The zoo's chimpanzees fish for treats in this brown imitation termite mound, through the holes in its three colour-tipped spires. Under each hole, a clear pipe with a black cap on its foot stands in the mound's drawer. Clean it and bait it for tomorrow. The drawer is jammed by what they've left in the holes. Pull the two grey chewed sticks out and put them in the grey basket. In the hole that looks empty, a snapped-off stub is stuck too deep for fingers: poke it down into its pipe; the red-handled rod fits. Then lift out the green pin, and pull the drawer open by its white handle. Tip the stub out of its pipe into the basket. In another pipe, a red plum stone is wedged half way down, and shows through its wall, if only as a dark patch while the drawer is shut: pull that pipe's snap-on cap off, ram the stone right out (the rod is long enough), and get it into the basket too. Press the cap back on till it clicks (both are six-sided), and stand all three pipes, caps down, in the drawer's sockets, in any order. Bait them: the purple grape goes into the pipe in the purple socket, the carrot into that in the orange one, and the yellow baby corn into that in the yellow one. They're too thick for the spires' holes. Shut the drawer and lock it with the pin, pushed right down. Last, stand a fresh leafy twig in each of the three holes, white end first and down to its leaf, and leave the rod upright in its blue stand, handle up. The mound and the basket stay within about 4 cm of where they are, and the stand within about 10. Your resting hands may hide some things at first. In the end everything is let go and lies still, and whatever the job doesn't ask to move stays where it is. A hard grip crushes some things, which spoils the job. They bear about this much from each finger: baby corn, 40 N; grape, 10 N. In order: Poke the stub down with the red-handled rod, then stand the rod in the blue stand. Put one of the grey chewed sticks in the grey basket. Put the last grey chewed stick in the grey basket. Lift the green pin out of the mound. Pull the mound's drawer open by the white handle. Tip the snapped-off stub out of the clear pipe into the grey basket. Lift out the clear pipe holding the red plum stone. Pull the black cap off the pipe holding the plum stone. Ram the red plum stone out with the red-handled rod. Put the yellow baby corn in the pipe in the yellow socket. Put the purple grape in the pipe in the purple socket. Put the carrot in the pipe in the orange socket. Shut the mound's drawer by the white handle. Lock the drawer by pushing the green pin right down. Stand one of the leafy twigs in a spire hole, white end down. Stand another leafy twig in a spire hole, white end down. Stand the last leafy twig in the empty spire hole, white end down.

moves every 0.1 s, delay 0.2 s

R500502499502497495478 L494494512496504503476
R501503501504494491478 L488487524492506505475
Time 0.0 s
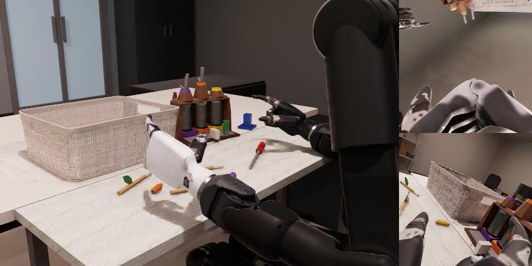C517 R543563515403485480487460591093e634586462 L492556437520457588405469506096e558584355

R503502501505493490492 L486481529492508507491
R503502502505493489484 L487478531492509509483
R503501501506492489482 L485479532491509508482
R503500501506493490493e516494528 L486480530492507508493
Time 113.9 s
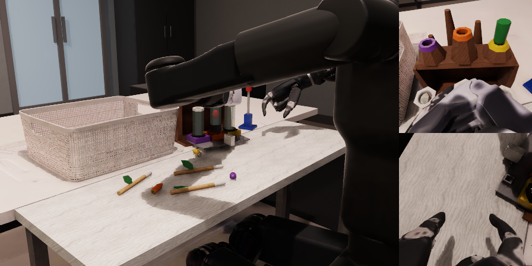C517 R560574539472574439409501542053e650541530 L515564534450552569583507555028e489534430

L498495501
L498496501
L499498500
hold
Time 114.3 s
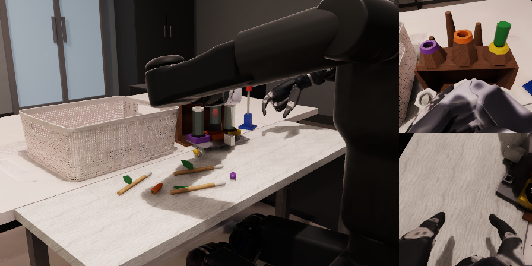C517 R560574539472574439409501542053e650541530 L514563534450552569583506555028e489533430

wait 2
L512492496
L525484492
L537490492
L541500493501503500490
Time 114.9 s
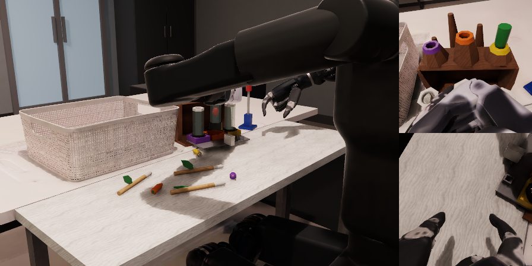C517 R560574539472574439409501542053e650541530 L516561533449552568582507557028e489533430

L540509493
L535510494499503500490
L535510494
L536510493
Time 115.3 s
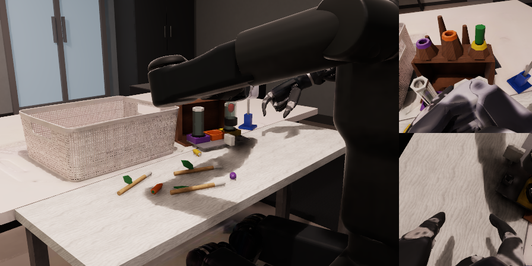C517 R560574539472574439409501542053e650541530 L528559531449551569582506557028e491534432

L543509492
L533507494
L533508494e513506512
L532509494e515507513
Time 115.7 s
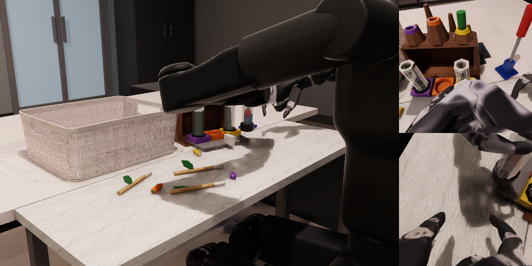C517 R560574539472574439409501542053e650541530 L540562528449552569582507556028e495537436

L533508494500502501490
L531505495
L519510497
L509514499
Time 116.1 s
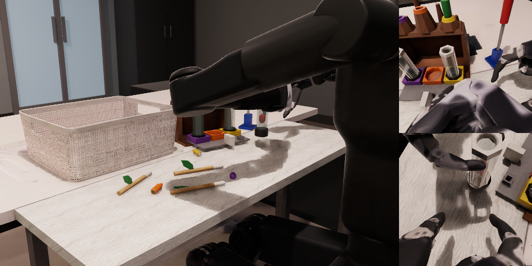C517 R560574539472574439409501542053e650541530 L550565526449552568583508556028e500540440

L506516499
L505514499
L506509499
L505507500
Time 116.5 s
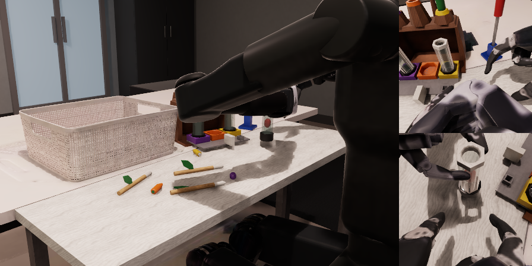C517 R560574539472574439409501542053e650541530 L552569526449551569583509556028e502543441

L504507500
L504506500
L504507499
L504508500
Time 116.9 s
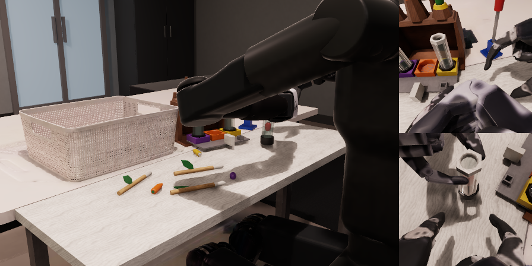C517 R560574539472574439409501542053e650541530 L553572526449552568583509556028e503545441

L504507500
L503505499
L503504499
L503504499
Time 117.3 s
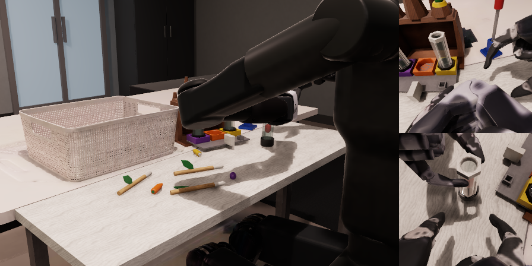C517 R560574539472574439409501542053e650541530 L553573526449551569583508556028e503546440

L503504499
L503504499
L503503499
L503503499
L502503499
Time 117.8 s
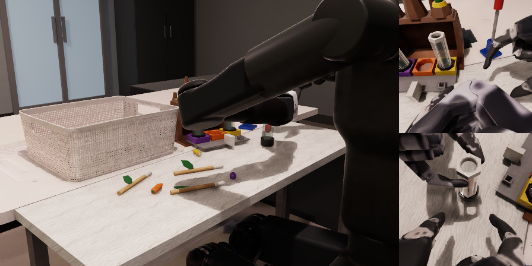C517 R560574539472574439409501542053e650541530 L553573526449551569583507556028e503546440

L502502499
L502502499
L502502499
hold
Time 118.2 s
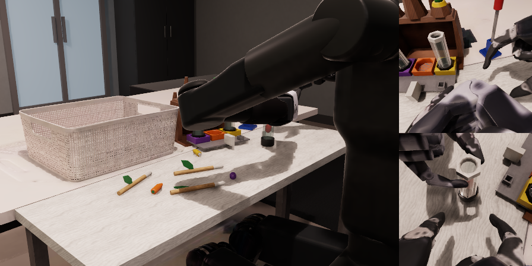C517 R560574539472574439409501542053e650542529 L553573526449551570583507556028e504546440

hold
R495511491
R490522482501500500500
R489522480
R490521478
R491519483
R492518483
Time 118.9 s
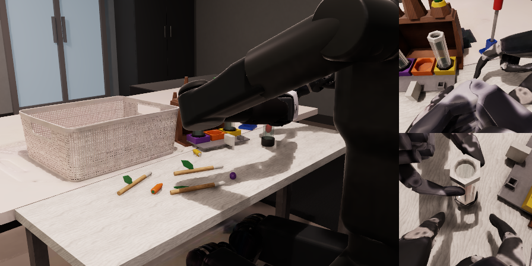C517 R557580535471575440410500543054e649545528 L553573526449551570583506556028e504546440

R494514486
R495510489
R496509491
R497509492
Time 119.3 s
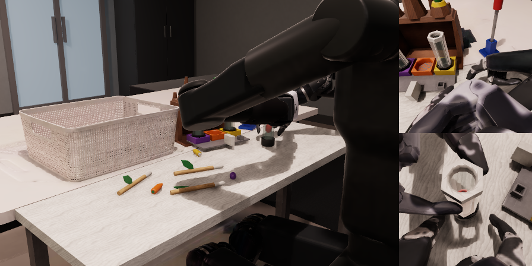C517 R554586530471574440410500543054e647550525 L553573526449551570583506556028e504546440

R497508492
R498506494
R498505495
R498505495
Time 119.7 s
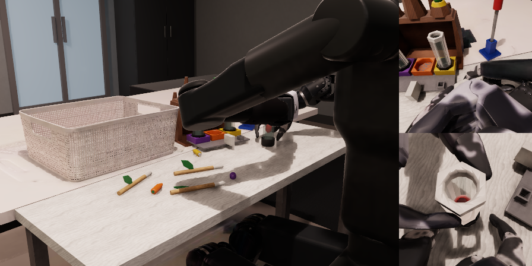C517 R553589528471574439410500543054e646551524 L553573526449551570583506556028e504546440

R498506495
R498506495
R499504496500500500460
R500502498500500500460
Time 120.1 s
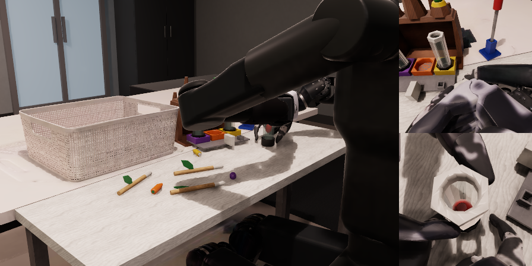C517 R553590527471574439410500543054e646553524 L553573526449551570583506555028e504546440

R499501500501500500467
R499501500501500500467
R499501500501500500467
hold
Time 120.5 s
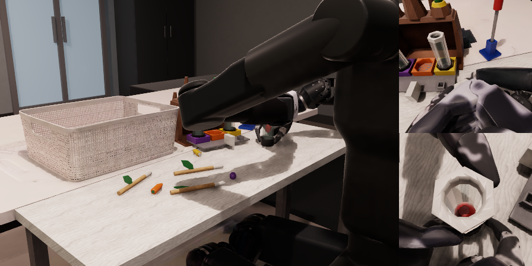C517 R553591526472574439410501543038e646553523 L553573526449551570583507556028e504546440

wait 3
L498494500
L497488500500499500490
L497484500
L496480501
L496476503
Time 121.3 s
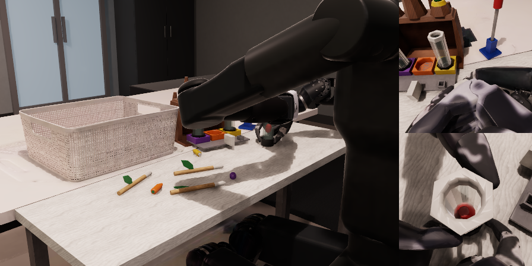C517 R553591525472574439409500542038e646553523 L553573526449552569583508555028e503545440

R501500502 L496474504503499500490
R501500503 L496470504504499500490
R501501502 L496466505505499500490
R502501502 L496471506505498500490
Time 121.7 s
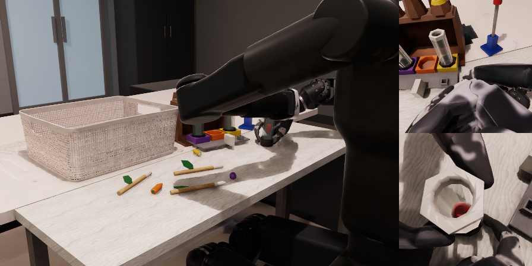C517 R552591524472574439409500542038e646553523 L554571524449554567583511554028e502543441

L494480506505498500490
L492486505504497500490
L493487505504498500490
L493487505504498500490
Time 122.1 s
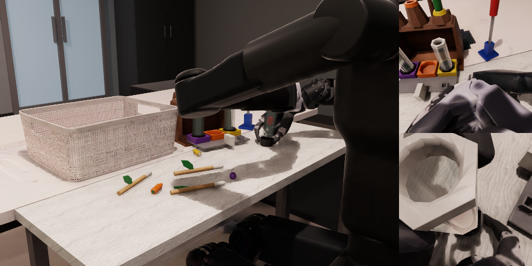C517 R552591525471574440409500542038e646553523 L555567524450554568584509554028e502541442

L492486505504497501490
L494489504503498501490
L497492503
L498496502
L499498501
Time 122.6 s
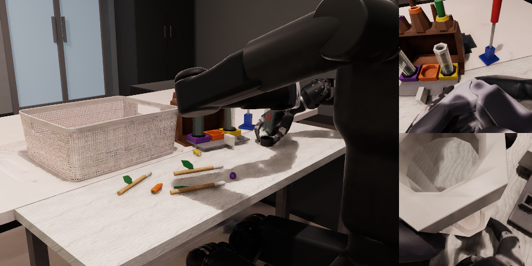C517 R552591525471574440410500543038e646553523 L554564525449552569583508555028e502540442

hold
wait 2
R500500499499500500528 L487494494499502501490
R499500499499500500528 L475489487498504502490
R500500499500500500520 L466486484498505503490
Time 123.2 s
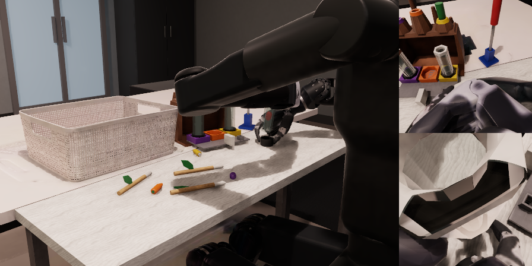C517 R552591525471574440410500543038e646553523 L554563525450551570583508555028e500539441

R499500499500500500505 L462485487499503503490
L463483490
L463482491499501501490
R502491507 L464482492
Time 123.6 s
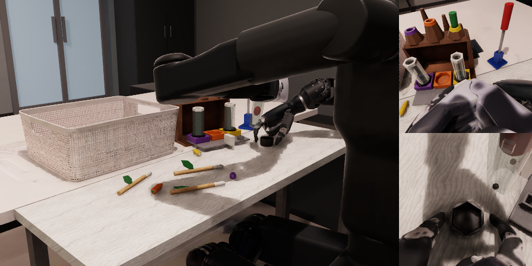C517 R552591525472575440410500543053e646553523 L543558521452551572586511550028e491532434

R505482515 L462481493500501501490
R507477520 L461482494
R504482517 L473489496
R501480516501502502500 L472488496
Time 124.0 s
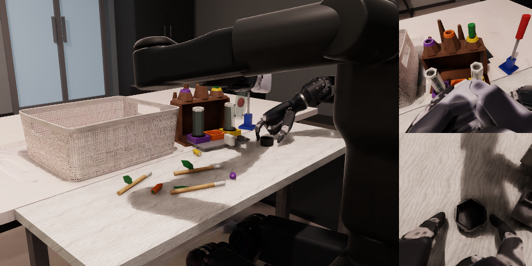C517 R554589527473574438409502542053e647551524 L531551517455551573588511547028e484524425

R500475516498503504500 L471486494500501500490
R500470520498504504500 L466481494
R498467521498505505492 L459480494e490476478
R496464520498506506492 L461481494e492477479
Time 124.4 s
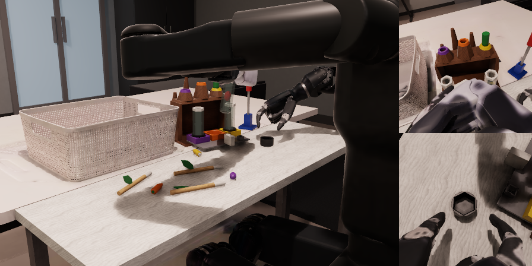C517 R555580533469572438411500545053e648548527 L521546516456551574588511545028e480518418

R495464520498506506500 L463481494500500501490
R497476513499504503500 L475487497
R496476513498504503495 L474488496
R495471516497505504495 L472486495
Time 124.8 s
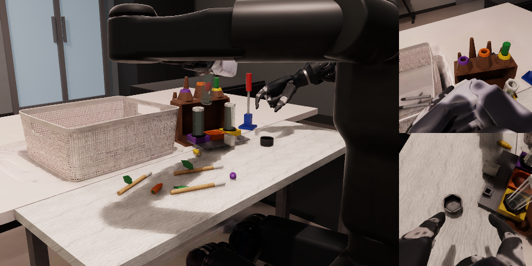C517 R553568540459567438415495552052e648544529 L508540513455550574588513545028e477511411

R494465522497506506500 L467483494500500499490
R496475515498504504500 L472487496
R495477516498504503500 L474489495501500499490
R494473520496505504500 L473490494
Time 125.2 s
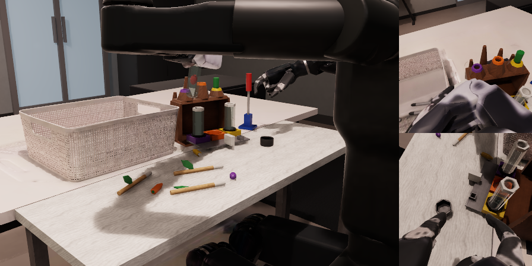C517 R552558546451562438418493557047e647541530 L498534512455550574589512545028e476507406

R492468525495506505500 L466488493
R494477518497504504500 L474490495
R492479519497504503500 L475493495500499499490
R490477522495505503500 L474496493499502498490
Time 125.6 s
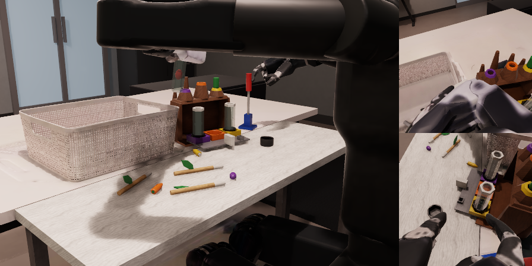C517 R550550553445556438423494563047e644538532 L488531510456550575589512544028e475505403

R487471527494506505500e483483509 L467497492499501497490
R486472529494506506500e480483509 L465508490499500497490
R487477533496507505500 L469520489499500496490e499507499
R487479531497506505500 L473528489498500495490
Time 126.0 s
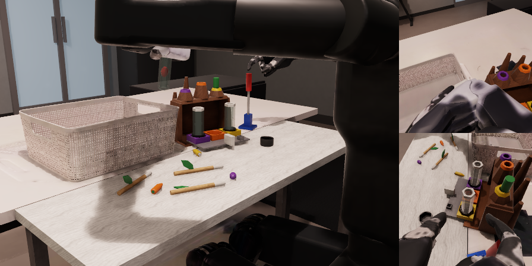C517 R547542562438548438428496569047e639535535 L479529507460551576591510541028e475505401

R490497518498503504500 L479535491498500496490
R493513508 L486538494499500497490
R496522503499501500500 L492537496
R498517502 L497525497
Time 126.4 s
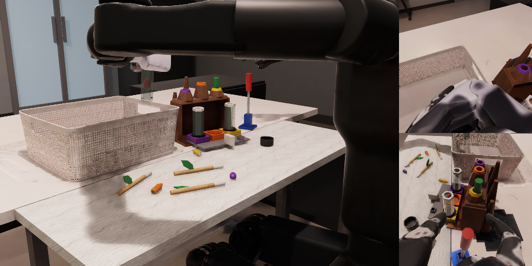C517 R544537573431543441433494574047e633531537 L468538503461553575591508541028e475508401

R499508500 L499521498
R499502500 L501518500
R499502500 L502520500
R499502500 L502520499
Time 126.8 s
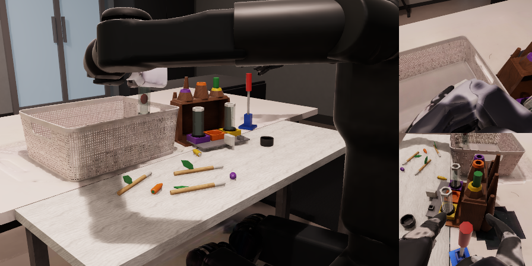C517 R543542573431542441434496575047e631533536 L467546502462554575591507541028e475513401

L501516499
L501513499
L502510499
L502510499
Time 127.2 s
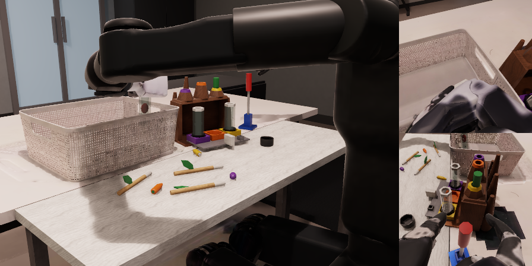C517 R543542573431542441434495575047e631533536 L467553502462554575591507541028e476517402

L501511499
L501511500
L502507500
L502504499
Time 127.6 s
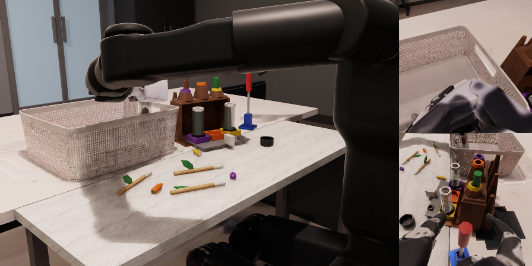C517 R543542573431542441434495575047e631533536 L467556502462554575591507541028e476519403

L501502499
L501502499
L501502500
L501501500
hold
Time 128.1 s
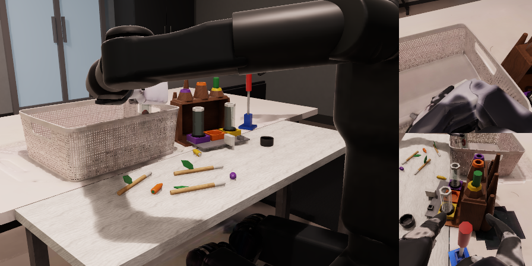C517 R543542573431542441434495575047e631533536 L467557502462554575591507541028e476520403

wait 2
R500509500
R500519501
R500525501
R499524500
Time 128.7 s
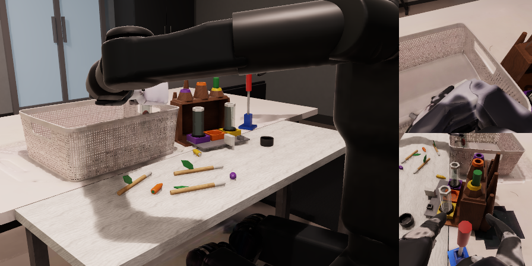C517 R543544573431543442434494575047e631534536 L467557502463554575591507541028e476520403

R499516499
R499509499
R500506500
R500505500
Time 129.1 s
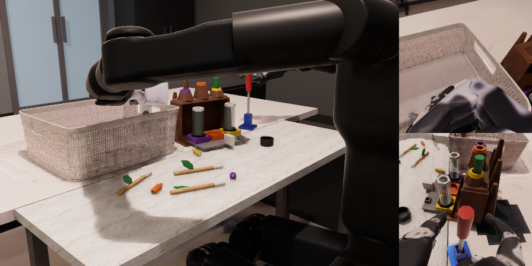C517 R543551574431543442434495575047e630537535 L467557502463554575591507541028e476520403

R500504500500500500460
R499502499500499500460
R499500500500500500484
R500500500499500499489
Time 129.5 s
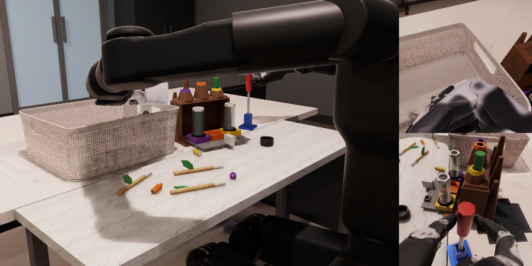C517 R543553574431543442434495575017e629538534 L467557502463554575591507541028e476520403

R500500499500500500489
R500500500500500500489
R500492500
R500484500
R500481500
R501480501
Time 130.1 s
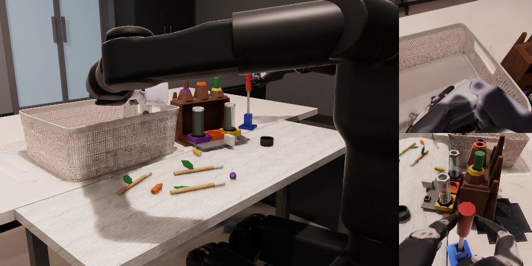C517 R543553574431543442434496575017e629537534 L467557502463554575591507541028e476520403

R501475501
R501472501
R501470500
R501469501
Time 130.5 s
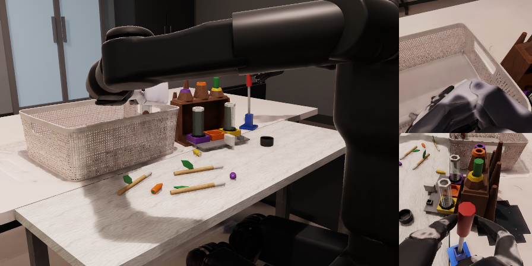C517 R543549574431543441434497575017e630535535 L467557502463554575591507541028e476520403

R501477501
R501486501
R501492500
R501494500
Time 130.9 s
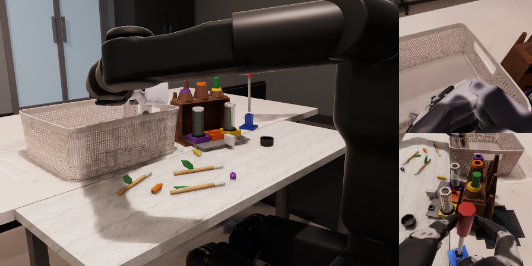C517 R543541574432544442434496575017e631532537 L467557502463554575591507541028e476520403

R501494500
R501494500
R500495500
R500497500
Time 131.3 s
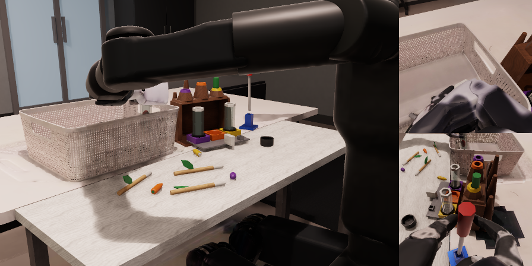C517 R543540574432543441434496575017e631531537 L467557502463554575591507541028e476520403

hold
hold
hold
R491488483500494499490
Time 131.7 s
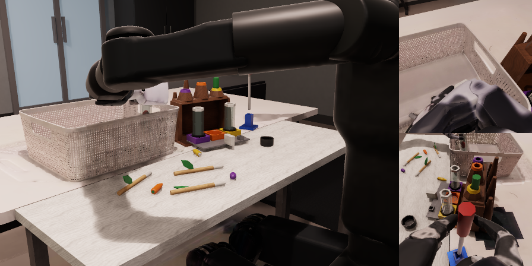C517 R543539574431543441434496575017e631531537 L467557502463554575591507541028e476520403

R482476467500489498490
R474466457501486498490
R471465456501486498490
R472470462502489499490
R473475468502492500490
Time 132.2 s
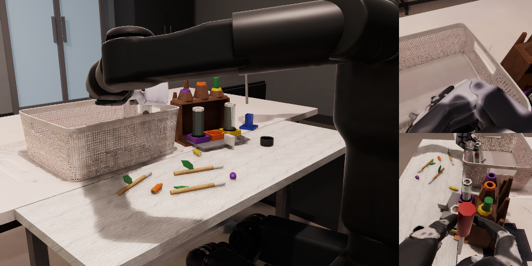C517 R539532564439544434426499567017e628528538 L467557502463554575591507541028e476520403

R476480472501494500490
R474483472501495500490
R472484473502495501490e481485500
R471485474502495501490e480483500
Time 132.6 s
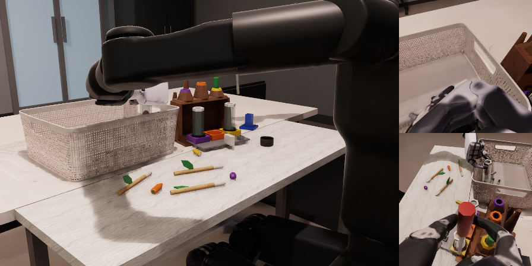C517 R528521551448546428419499558017e620522539 L467557502463554575591507541028e476520403

R471484476502497501490
R470482476502497502490
R469484473501496502490
R468487473501497501490
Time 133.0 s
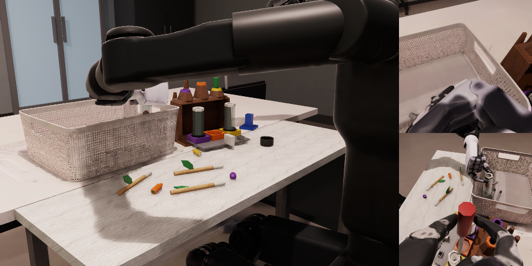C517 R519516542451546426416497554017e613517538 L467557502463554575591507541028e476520403

R467488474e476482495
R468487475502498501490
R468486477503498502490
R467487475501498502490
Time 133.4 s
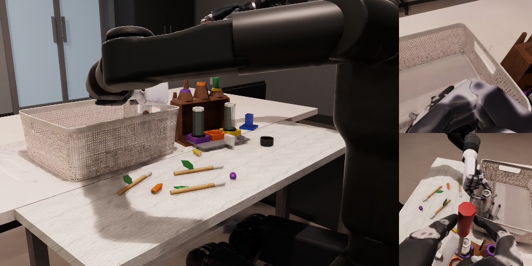C517 R507511532453546425414496551017e604513537 L467557502463554575591507541028e476520403

R466490473501498502490
R466491474
R465491474e471485485
R465493474501499501490e472484484
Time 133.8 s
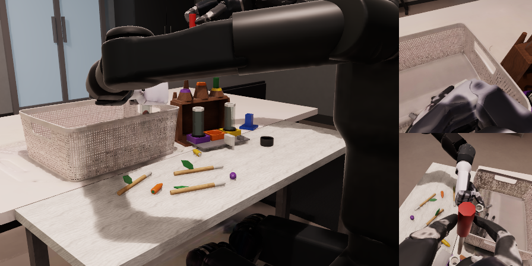C517 R496506525453546425413493550017e594508533 L467557502463554575591507541028e476520403

R466494474
R465494474501500502490
R464497473
R463500473500500501490
